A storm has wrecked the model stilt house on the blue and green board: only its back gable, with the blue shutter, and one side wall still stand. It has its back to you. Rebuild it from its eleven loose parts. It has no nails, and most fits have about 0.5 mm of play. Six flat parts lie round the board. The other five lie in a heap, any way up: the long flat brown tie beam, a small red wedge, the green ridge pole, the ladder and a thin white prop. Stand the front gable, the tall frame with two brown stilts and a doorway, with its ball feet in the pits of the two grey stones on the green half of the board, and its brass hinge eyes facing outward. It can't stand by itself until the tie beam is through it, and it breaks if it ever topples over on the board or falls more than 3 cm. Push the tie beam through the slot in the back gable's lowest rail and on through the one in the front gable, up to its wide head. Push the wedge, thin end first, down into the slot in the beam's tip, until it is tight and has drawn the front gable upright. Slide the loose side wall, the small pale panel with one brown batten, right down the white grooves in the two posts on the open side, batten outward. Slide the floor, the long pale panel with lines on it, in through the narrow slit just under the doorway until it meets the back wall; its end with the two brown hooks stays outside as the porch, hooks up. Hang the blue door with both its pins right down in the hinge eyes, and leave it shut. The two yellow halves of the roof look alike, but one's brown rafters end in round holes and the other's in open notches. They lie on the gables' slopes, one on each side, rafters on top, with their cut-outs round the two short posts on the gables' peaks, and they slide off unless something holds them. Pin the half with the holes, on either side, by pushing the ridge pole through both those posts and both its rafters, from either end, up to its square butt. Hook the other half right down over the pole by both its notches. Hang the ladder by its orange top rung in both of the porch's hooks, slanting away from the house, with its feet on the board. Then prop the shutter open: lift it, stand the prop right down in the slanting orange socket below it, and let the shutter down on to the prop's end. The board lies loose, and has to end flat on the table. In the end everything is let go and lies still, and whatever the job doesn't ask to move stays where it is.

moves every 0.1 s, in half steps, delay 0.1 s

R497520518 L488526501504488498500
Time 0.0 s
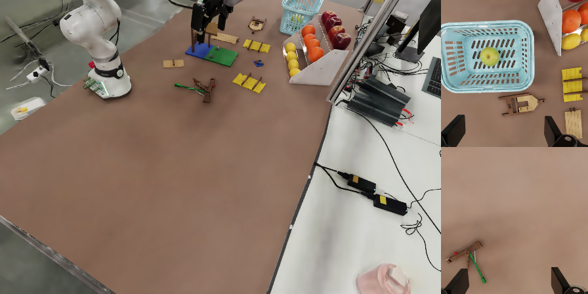C555 R504599418493600505439499421089e409550477 L634594654494600503454500411089e539551709

R493542538498502496500 L476552500508476495500
R490554551498502494500 L470566500513470493500
R485556561498504494500 L464566499513470491500
R479552563498506494500 L462558503511470491500
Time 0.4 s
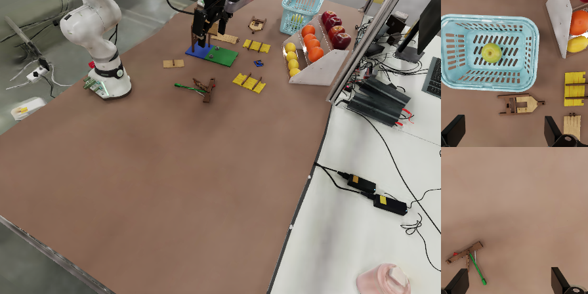C555 R504605421493600505439500420089e407549478 L633600654493600507463504407089e537550710

R477550562499506492500 L462550505509472489500
R477550560499506492463 L463548509509472489465
R479552563499508490463 L463548509509472487465
R479552563499508490466 L465548507509472487468
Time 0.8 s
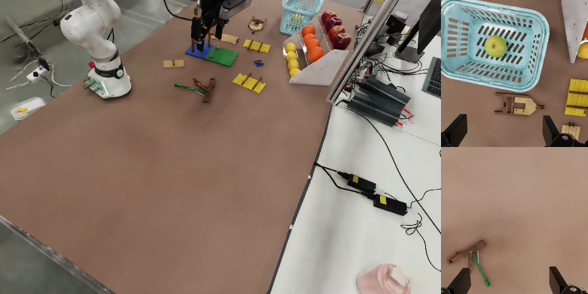C555 R502613429495600504439500421081e400548482 L629609654495599511476509403081e533549711

R481552563499508490476 L465550505509472487479
R479558569499508490485 L464556505509470487489
R479562573499508490495 L462560505511468485500
R478568577497508490500 L459564507511466483500
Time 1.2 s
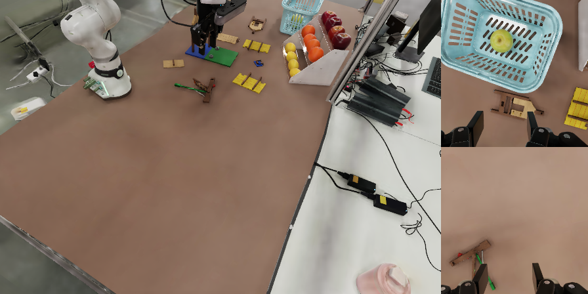C555 R500622438498600504437502422052e393547487 L624618654497599516492516402054e529548712

R476568578497508490500 L459566507511466483500
R476570578499508490500 L459564507509466481500
R476568576499508490500 L461564507509466481500
R480546555499506490500 L471542508505476484500
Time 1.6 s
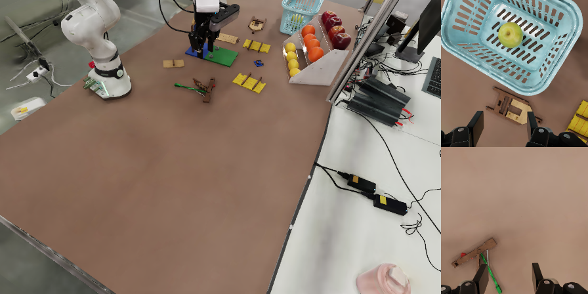C555 R499632448500600503436503423052e388546490 L620628654499598521507522403054e527547712

R480546553499506490500 L471542506505476484500
R482548557499508490500 L471544506505474482500
R481558567499508490500 L467554506507470481500
R486542553499506492500 L472540504505478484500
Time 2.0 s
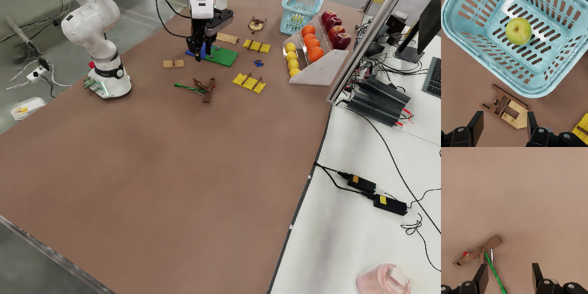C555 R497640455503600503435504424052e383546493 L616636654501597525521525405054e525547713

R484546555499506492500 L472542504505476482500
R486548557499508490500 L472544504505474480500
R483558565499508490500 L470552504508470479500
R481564571499508490500 L466560503508468479500
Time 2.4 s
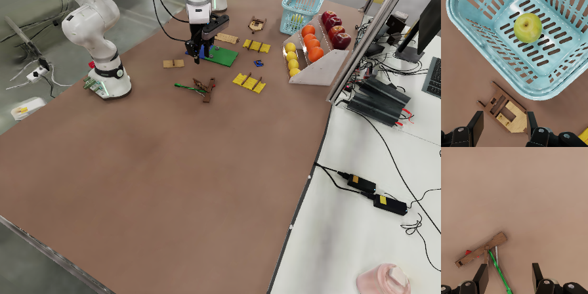C555 R495649463506600502434505425052e380547494 L612644655503595530534527410054e524547712

R481566573499508490500 L464562503508468479500
R481566571499508490500 L466564501508468479500
R481566571499508490500 L468566500506468476500
R481566569499508490500 L472568498506468476500
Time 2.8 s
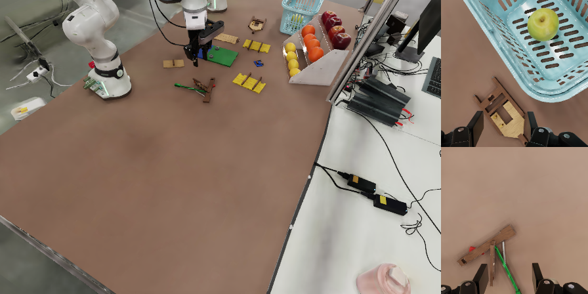C555 R493660473509600501433507426052e379547496 L606653655505594535550528418054e524547711

R481566569499508490500 L472570498506468476500
R484544549501506490500 L482548497503478482500
R486544547501506492500 L482550495503478482500
R488548549501508490500 L482552495503476480500
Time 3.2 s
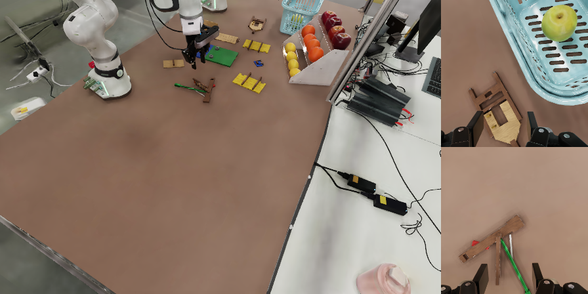C555 R491669482512599501433509427052e378547497 L602663656508592539563526427054e525547710

R490558559499508490500 L476560494506472478500
R487570565499508492500 L472570494506470476500
R487578567501508492500 L471574492506470474500
R489576563501508492500 L473572492504470474500
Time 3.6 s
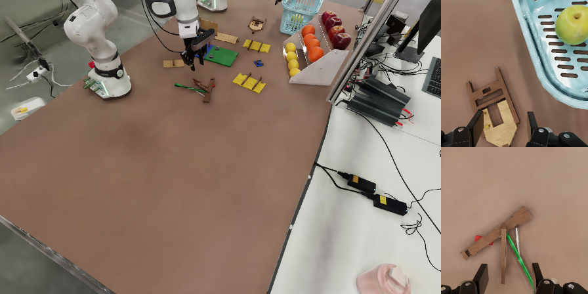C555 R489678490516599499432511428052e380547498 L598672656510589544575523438054e528548707

R492576554502506494500 L471578492504468472500
R495574544502506496500 L469582492504466472500
R498558532502506498500 L475570492504472476500
R501538520 L477570492504474476500
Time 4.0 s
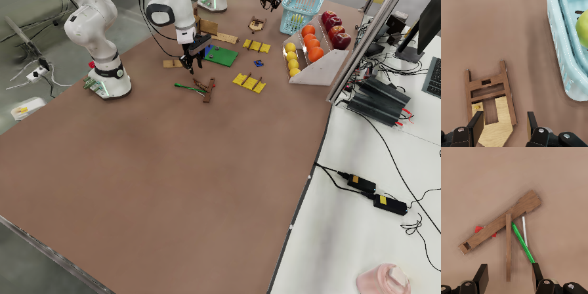C555 R487688498518598499431512429052e387547497 L593683656513586549586515451054e533550702

R505518508 L481566491502474476500
R506506500 L483560491502476476500
R508500499 L485550491499480480500
R508498497 L489542491499486484500
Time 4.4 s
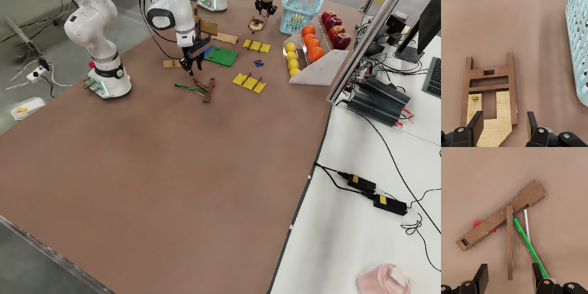C555 R486692500518598500430513430052e392547497 L589693656515583554593507464054e538554697

R508498497 L495534492499490488500
R506500496 L499528492499494490500
R504500498 L501524492499494492500
L503522490499496492500
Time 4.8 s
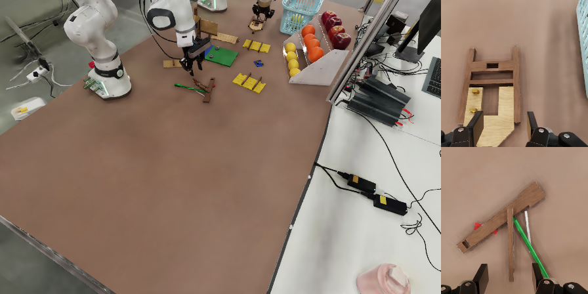C555 R487692500519598499429513430052e392547497 L587698656515582555595504468054e541556694

L503522490497496492500
L503520488497496492500
L503520488499496492500e497508480
L505514490498498494500e493506481
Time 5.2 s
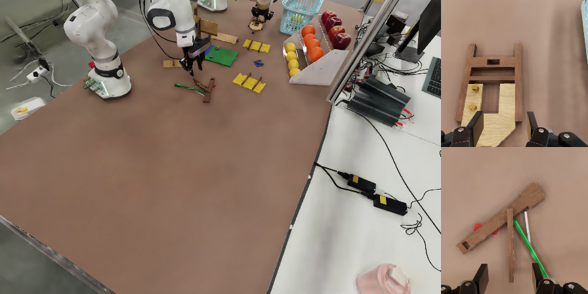C555 R487692500519598499429513430052e392547497 L586701656515582555595503469054e542557693

L505508488498500494500
L505504488
L505500488
L505500488
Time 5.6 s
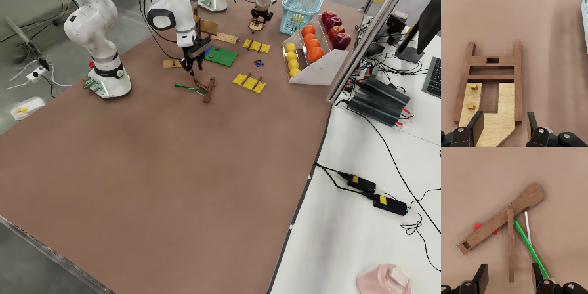C555 R487692500519598499429513430052e392547497 L586702656517581556595502469054e541557691

L505500490
L505500490
L502500494
L502500496
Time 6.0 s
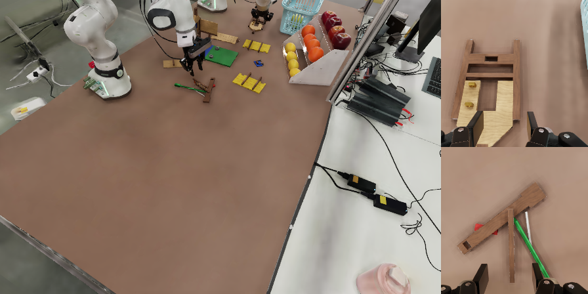C555 R487692500519598499429513430052e392547497 L587702655517582555595500470054e541557691

hold
hold
hold
R512524495502500500472
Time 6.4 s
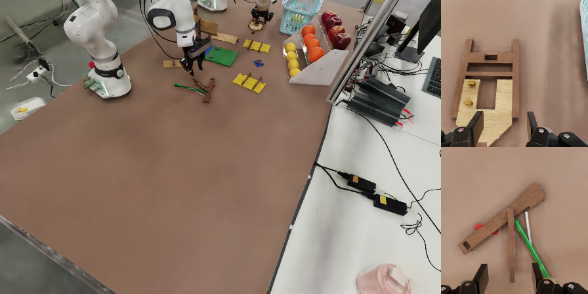C555 R487692500519598499429513430052e393547497 L587702655517582555595500470054e541557691

R523542490502500500472
R525548490502500500476
R523552494504500502485
R520550499504500502495
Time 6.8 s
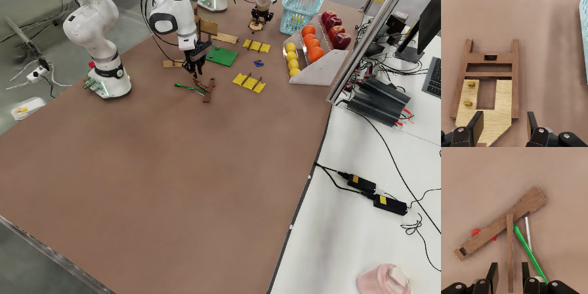C555 R489697498519598499430513430024e400548494 L587702655518582555595500469054e541557690

R514536503
R512532503
R510528503
R510526503
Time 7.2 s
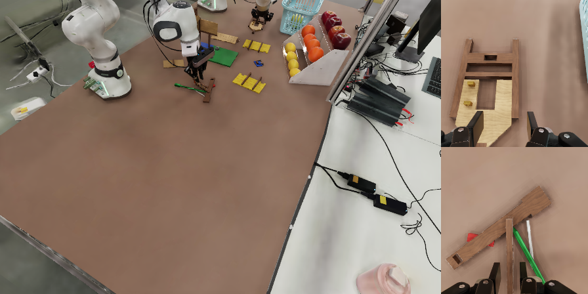C555 R491702497518598500430513430024e408549491 L587702655518582555595500469054e541557690

R508520501
R506520498
R504520498
R504516498
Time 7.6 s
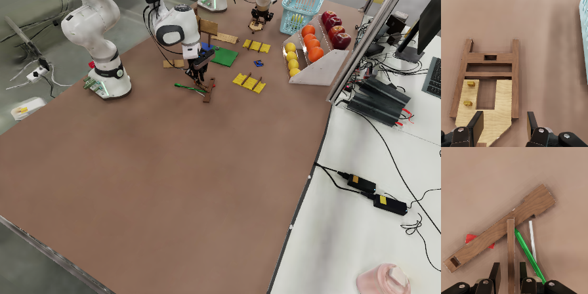C555 R492705498518598500430513430024e412550488 L587702655518582555595500469054e541557690

R502514500
R502512504
R502508506
R501506508
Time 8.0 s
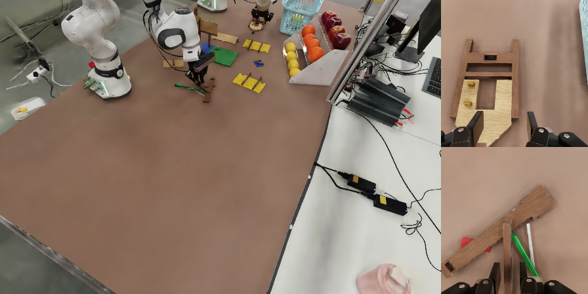C555 R492707497518598500430513430024e415551486 L587702655518582555595500469054e541557690

R502506506
R502504506
R502504506
R502502506
